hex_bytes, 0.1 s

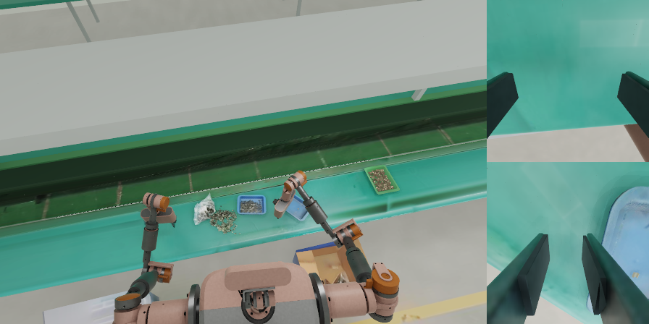R 178 1332 573, -1 100 0, 57 1 82, 24. L -422 1299 493, 0 100 -2, 100 0 8, 78. Camera 1386, -2 83 56, 100 2 0

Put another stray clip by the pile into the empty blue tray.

86C76E7F87FC8067DFB14800800800800800800000
